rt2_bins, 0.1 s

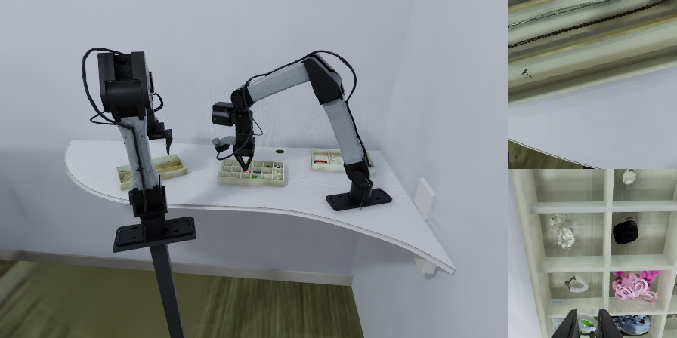R 209 13 59, 1 -1 -100, 95 -32 1, 12. L 267 312 118, 7 0 -100, 2 -100 0, 97. Camera -669 202 561, 84 -21 -50, -24 -97 0

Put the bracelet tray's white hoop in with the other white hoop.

0 128 128 128 128 128 128 237 127 128 126 128 129 127 0
